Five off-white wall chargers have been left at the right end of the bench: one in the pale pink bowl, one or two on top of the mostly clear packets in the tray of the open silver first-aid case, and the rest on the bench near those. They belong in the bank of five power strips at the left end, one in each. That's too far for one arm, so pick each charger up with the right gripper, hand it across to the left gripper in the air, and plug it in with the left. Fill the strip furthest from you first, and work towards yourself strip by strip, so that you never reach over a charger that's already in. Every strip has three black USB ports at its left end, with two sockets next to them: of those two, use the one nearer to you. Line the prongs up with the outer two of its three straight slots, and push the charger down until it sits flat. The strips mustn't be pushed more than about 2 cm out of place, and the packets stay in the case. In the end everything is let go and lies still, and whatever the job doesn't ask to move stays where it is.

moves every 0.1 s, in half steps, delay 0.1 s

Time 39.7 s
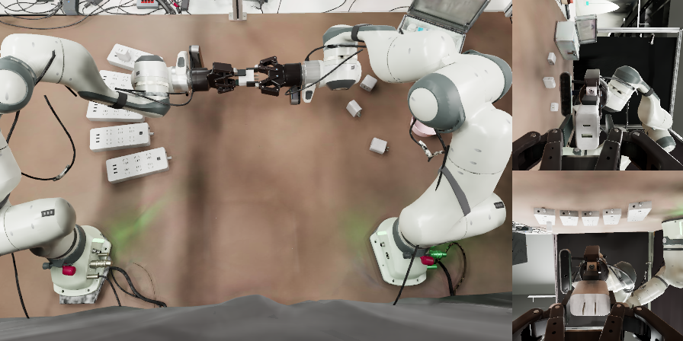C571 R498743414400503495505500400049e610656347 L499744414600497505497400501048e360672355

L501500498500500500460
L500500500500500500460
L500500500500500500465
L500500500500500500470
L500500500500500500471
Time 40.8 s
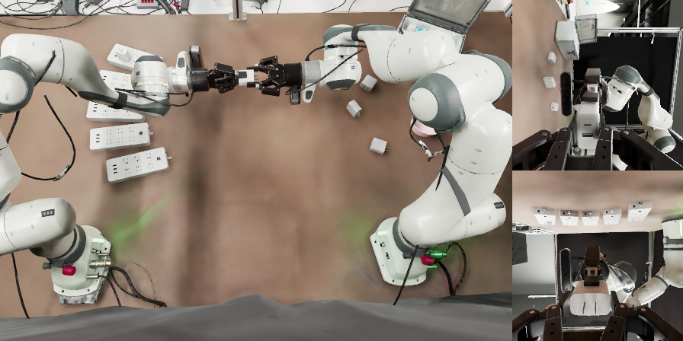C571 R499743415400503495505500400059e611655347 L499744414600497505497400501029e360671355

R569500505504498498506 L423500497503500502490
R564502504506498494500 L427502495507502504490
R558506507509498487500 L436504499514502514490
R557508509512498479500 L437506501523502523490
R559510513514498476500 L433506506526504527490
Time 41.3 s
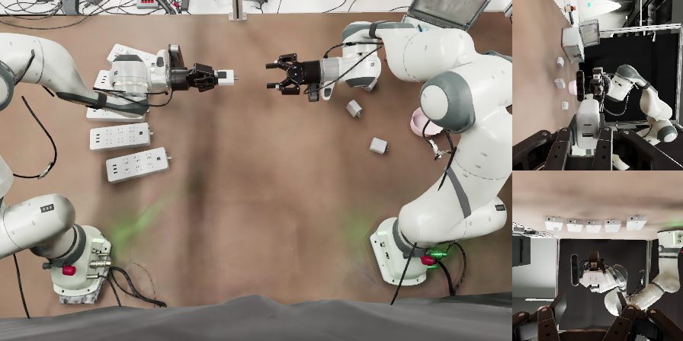C571 R515744417401511495505505400070e616652344 L481745415600504506504400492029e353664349

R557512511513496477500 L433508506524504525490
R557516511513496480500 L434512509524506525490
R559516515514496478500 L434512509524506525490
R558514514513496477500 L436510510523508527490
R556514513513494477500 L436512513524508525490
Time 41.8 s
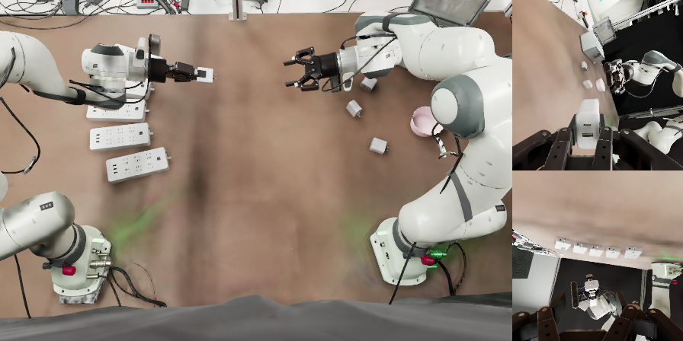C571 R531748421405532496510517402070e619647338 L463747418596526505526409468029e354652338

R557516516513494477500 L435512515524510525490
R557518519513494477500 L432512515524510525490
R556516518513492477500 L432512515521512526490
R557516516513492477500 L435512515521512526490
R557516519510492478500 L435514515521514526490
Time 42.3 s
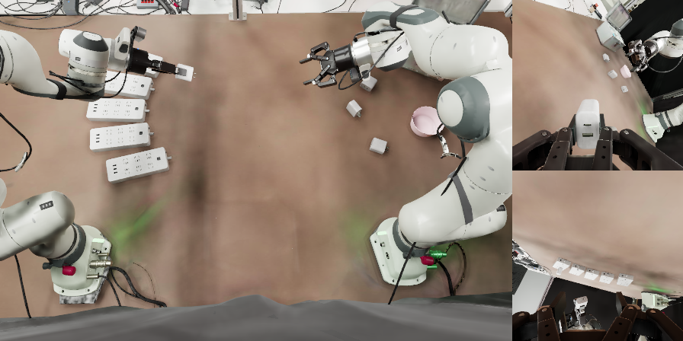C571 R546752425414551496520526406070e620645335 L445750422588547505542427447029e356646331

R556516518510492478500 L436512517521514526490
R557516519510492478500 L436512517519516525490
R558516517511492476500 L436512517519516525490
R557514516511490476500 L436512517518518527490
R556514518511490476500 L434512516518518527490
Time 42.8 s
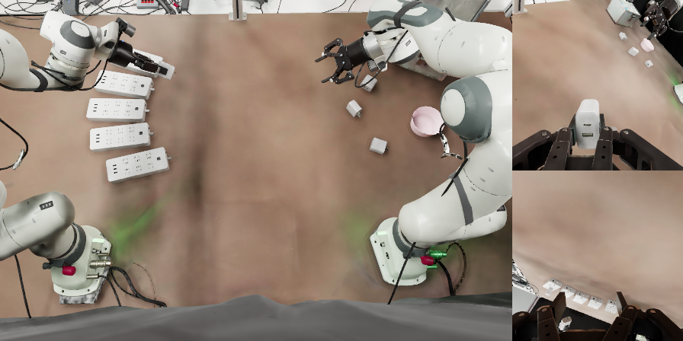C571 R562756430427568496533531411070e622644334 L428753427576565504547449428029e356644327

R557516519510490478500 L435510519517518525490
R560518518508490477500 L433514518517520525490
R557516519508490477500 L435512519516522527490
R554516519508490477500 L436510520514522526490
R556518520508490477500 L435510519512522525490
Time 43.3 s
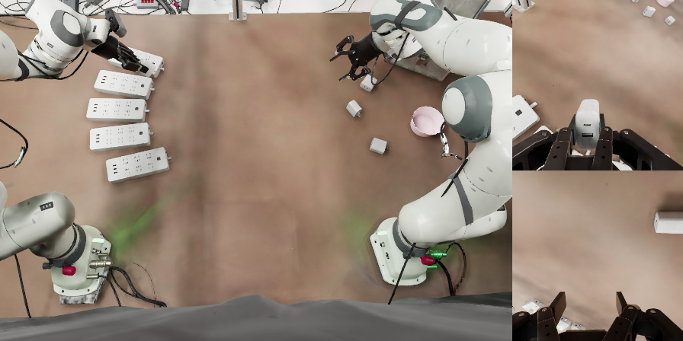C571 R577760434443582497548530418070e622644334 L410755431559581503542473413029e356643326

R559518520505488477500 L433512518512522525490
R559518520505488477500 L435512519512524525490
R557516519505488477500 L436512520512524525490
R557516519507488476500 L435514522510524525490
R557516519507488476500 L435516519508526524490
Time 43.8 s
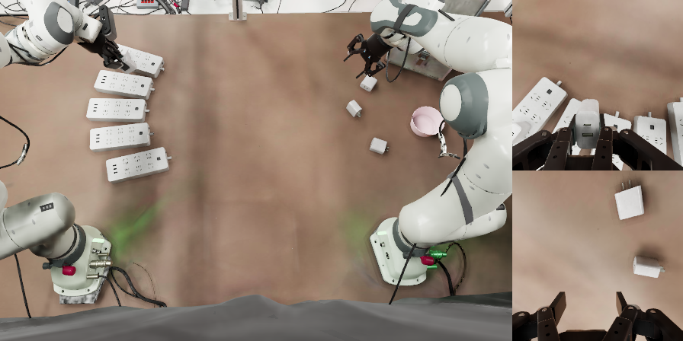C571 R592764439461592498563524426070e622645336 L393758436540592502526491404029e356644327

R558518521505488477500 L436520520508526524490
R559518520504488476500 L435522522505526525490
R559520520504488476500 L438528521505526525490
R556520520504488476500 L442530522505526525490
R554526519502486475500 L447540518503526524490
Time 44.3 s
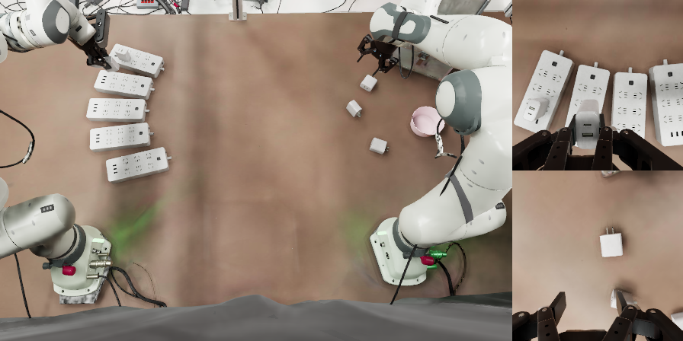C571 R608769443482598499575513435070e622647339 L375763440519598500503500400029e354647331

R556528520502486475500 L452548518502526526490
R544532517500490481500 L472556517501522520490
R534532513502494487500 L487552513503514514490
R526528512502496489500 L496542507502510508490
R512514508502498494500 L497520505501506506490
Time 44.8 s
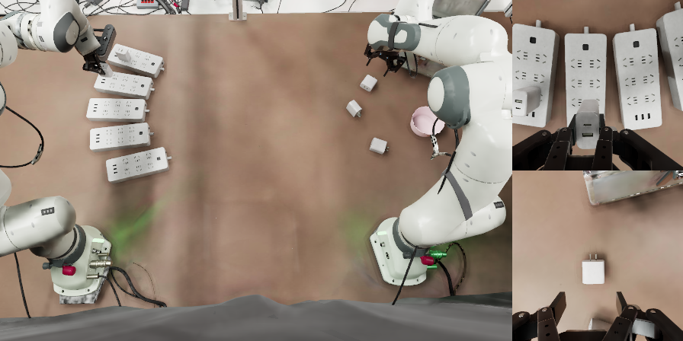C571 R619777447498600500582501443070e620651343 L367775442502600499484500401029e354652337

R503514502 L498518506
R502516501 L500520507
R503522502 L501526506
R501518503 L503522507
R501512503 L501514506
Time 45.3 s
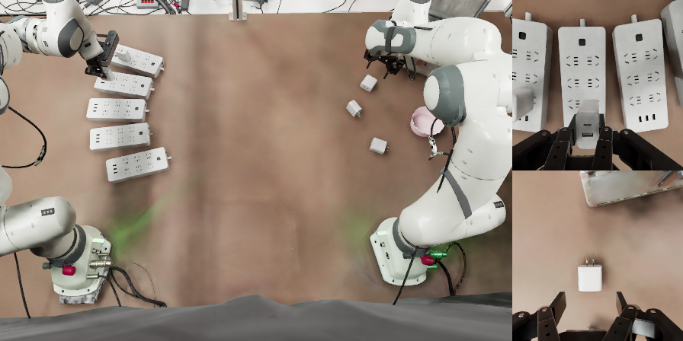C571 R620781447500600500582500443070e620653346 L366780442501600499482499402029e354654340

R501512503 L502516504
R501516503 L502518504
R501516503 L504518505
R499508502 L501510506
L501504506
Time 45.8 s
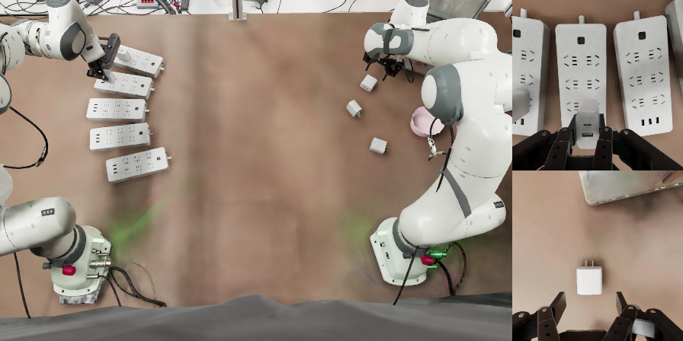C571 R621784447500600500582500443070e620654347 L366784442500600499482499402029e353655341

L501502506
L502502504
L502502504
L502502504
hold
hold
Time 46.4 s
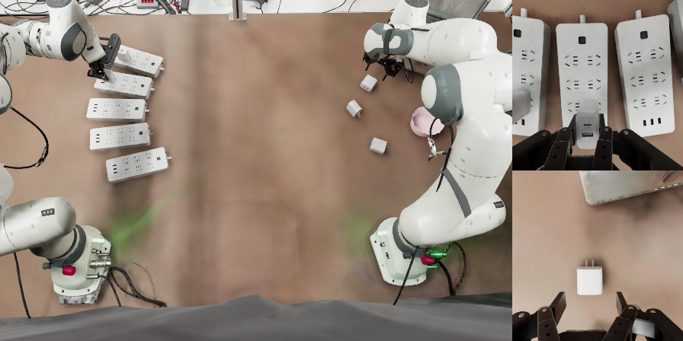C571 R621784447500600500582500443070e619654347 L366784443500600500482500402029e353656342

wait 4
R501512503 L499510497
R499522504 L498520496
R498530506 L498520496
R497528508 L496512499
R498524506 L500502500
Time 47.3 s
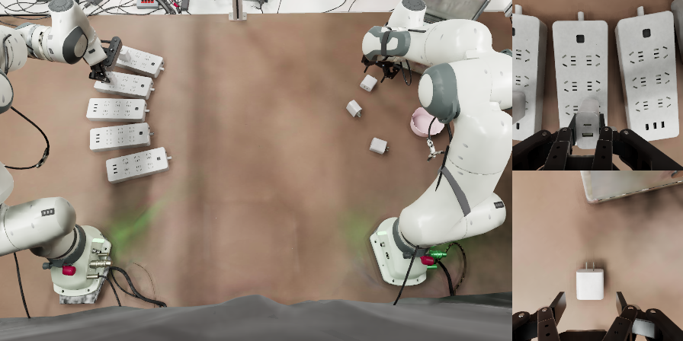C571 R620789448500600500582500443070e619656350 L367787442500600500482500402029e353657343

R500524507 L503502499
R499522504 L504502498
R499522504 L507502497
R499520502 L504502498
R501520503 L504502498
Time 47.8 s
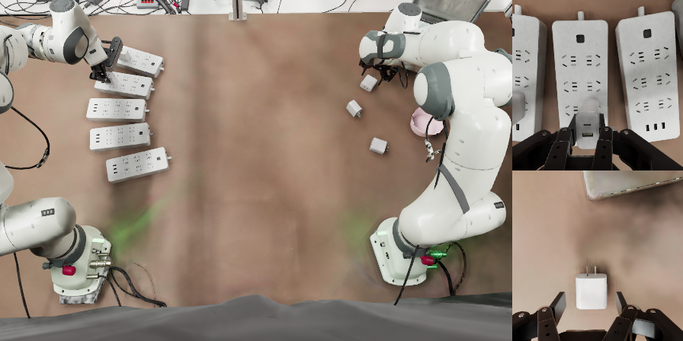C571 R620795449500600500582500443070e619660353 L367788442500600500482500402029e353657343

R499518502 L498502499
R499518502 L496502499
R500510500 L496502499
R502510501 L493502500
R502510501 L493502500
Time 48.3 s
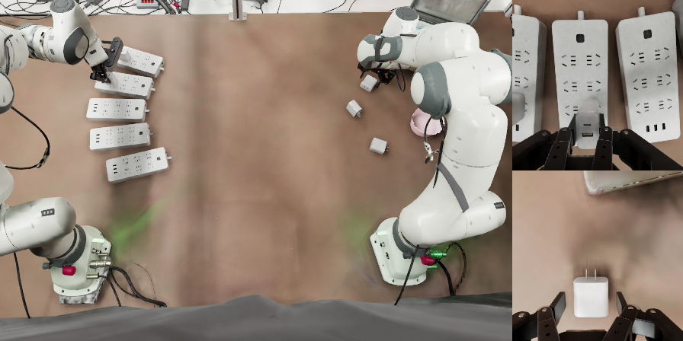C571 R620799449500600500582500443070e618662355 L367788442500600500482500402029e353657343

R499510502 L493502500
R499510502 L496502499
R499508502 L496502499
R500508500 L498502499
R500508500 L503502499
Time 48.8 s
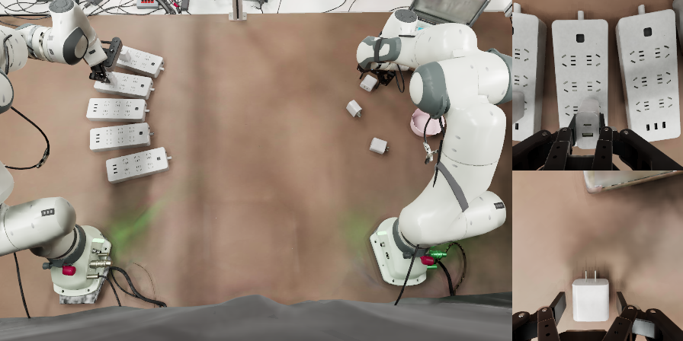C571 R620801449500600500582500443070e618663356 L366788442500600500482500402029e353657343

L506502499
L504500498
hold
hold
hold
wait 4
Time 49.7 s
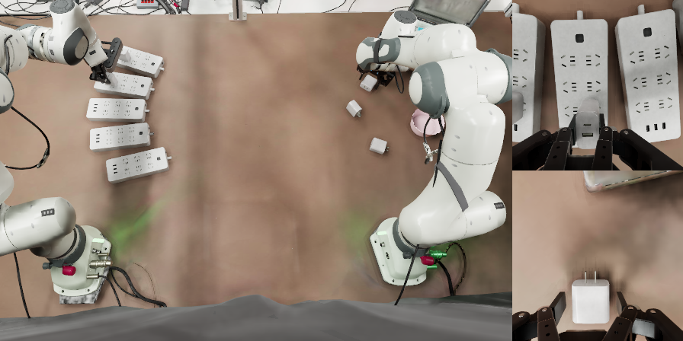C571 R620802449500600500582500443070e618663356 L367788442500600500482500402029e353657343

hold
hold
R500500500500498500460 L500506500
R500502500500498500460 L500510500
R500502500500500500460 L500514500
R500502500500500500460 L502512501
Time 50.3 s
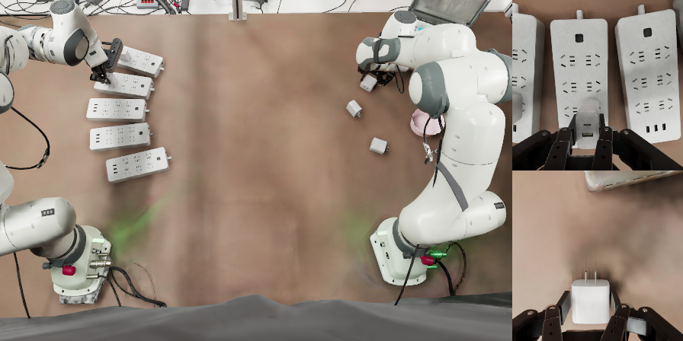C571 R620802449500600500583500444053e618663356 L367789442500600500482500402029e353657343

R500500500500500500460 L501508503
R500500500500500500460 L499506502
R500500500500500500460 L499506502
L499508502
L498508503
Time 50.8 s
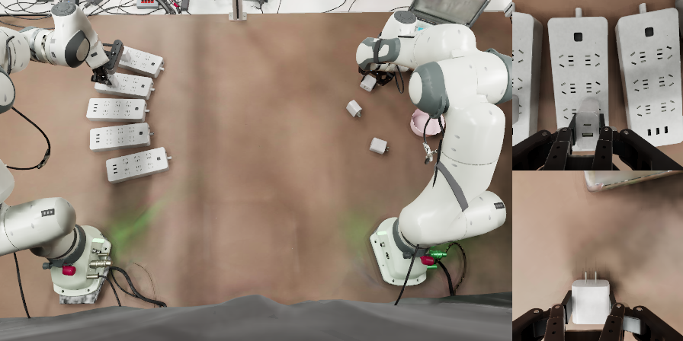C571 R620802449500600500582500443049e618663356 L367791442500600500482500402029e353658344

L498510503
L498506503
L498506503
L499506502
L499506502
L499506502
L499506502
L499506502
L499506502
L499506502499500497519
L499506502499500497519
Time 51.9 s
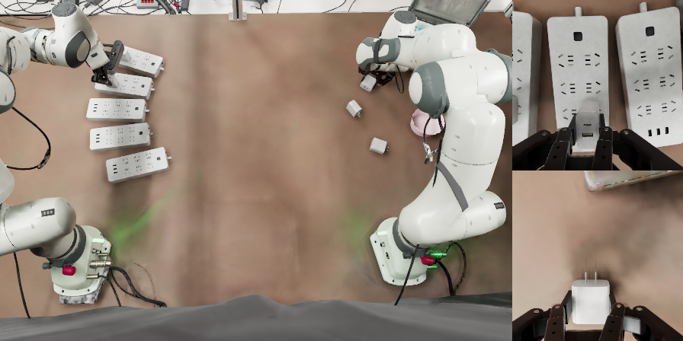C571 R620802449500600500583500444049e618663356 L367791442500600500482500402029e353658344

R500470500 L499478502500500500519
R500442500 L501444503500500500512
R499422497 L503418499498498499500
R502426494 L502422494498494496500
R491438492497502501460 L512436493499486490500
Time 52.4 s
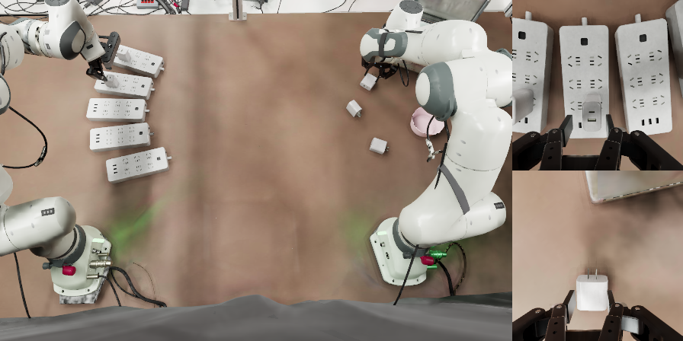C571 R620790450500600500583501444041e619658351 L367780443501600500484500401048e354654340

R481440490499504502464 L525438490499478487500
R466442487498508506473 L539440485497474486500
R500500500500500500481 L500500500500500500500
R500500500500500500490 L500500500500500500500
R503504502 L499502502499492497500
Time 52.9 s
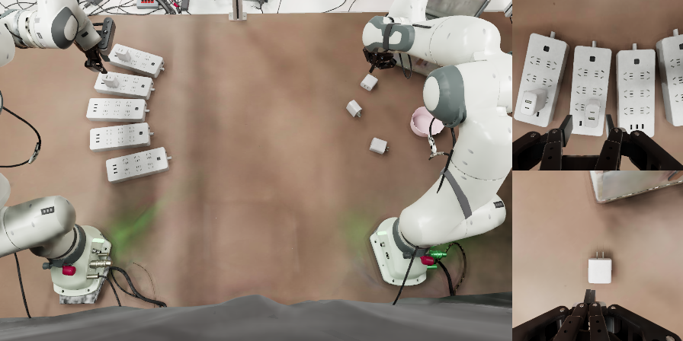C571 R616780449498600500581502441000e619652345 L371770442507600500496501400048e355649334

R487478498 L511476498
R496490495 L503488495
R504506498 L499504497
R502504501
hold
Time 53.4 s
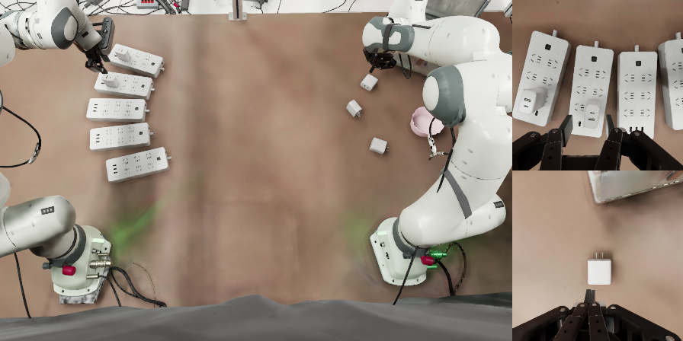C571 R616779449498600500580502441000e619653346 L371769442508600500498501400048e354649335

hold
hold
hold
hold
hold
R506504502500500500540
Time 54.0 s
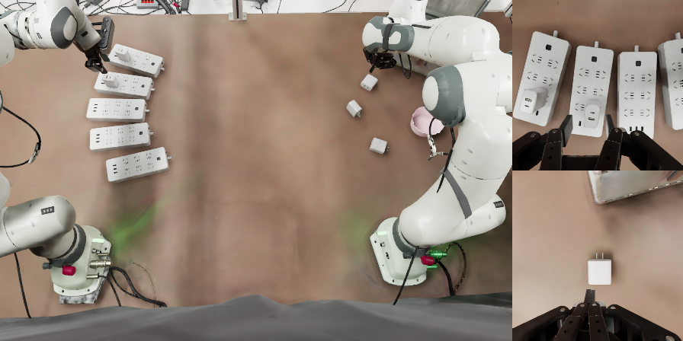C571 R616779449498600500581502441000e619653346 L372769442508600500498501400048e354649334

R512510503499500497540
R518522505499500497540
R521532509499500497540
R519544508501500498540
R516550508501500498540
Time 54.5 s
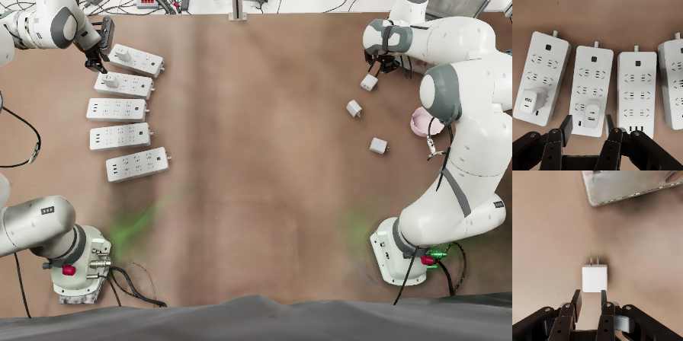C571 R620784449499600499580500441033e619655348 L372769442508600500498501400048e354649334

R504552505501500498532
R499544504500500500523
R498534503502500501514
R501516503502500501505
R499514502
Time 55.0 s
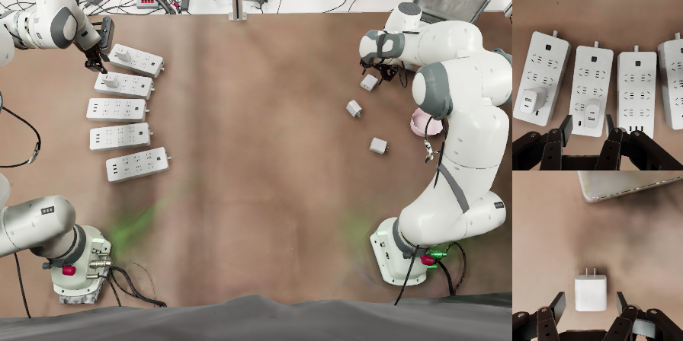C571 R621795450500600500581499441070e618660354 L371769442508600500498501400048e354649334

R496516499
R497522501
R499520502
R498514503
R498512503
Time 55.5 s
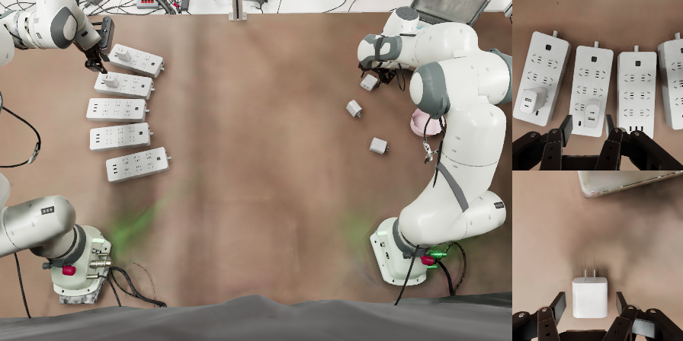C571 R621799450501600500581499441070e618662355 L371769442508600500498501400048e354649334

R498514503
R499512502
R499506502
hold
hold
